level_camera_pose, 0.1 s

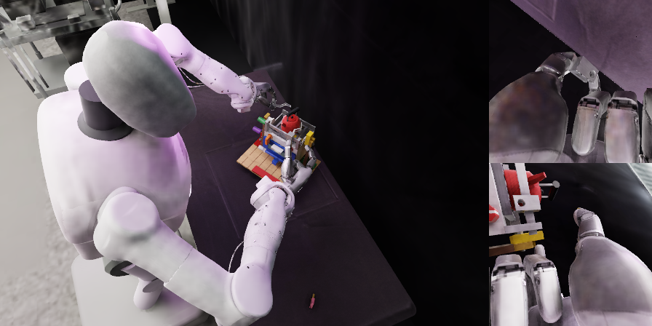R 156 830 627, -8 -20 98, -78 -59 -19, 67, tips -61 -55 199, -57 -135 199, -27 -77 96, -7 -80 91, 11 -88 81. L 112 998 979, 51 86 -9, -2 12 99, 29, tips -49 76 193, -48 115 194, -27 77 97, -6 80 92, 12 87 83. Camera 1063, -1 83 56, 100 1 0
R539708407492480598422441481067t500500500i500500500m500500500r500500500l500500500 L528750495551586491498512599029t500500500i500500500m500500500r500500500l500500500

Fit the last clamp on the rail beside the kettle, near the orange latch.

R538709403479503598419443485060t501497500 L527740486554580474503529596016
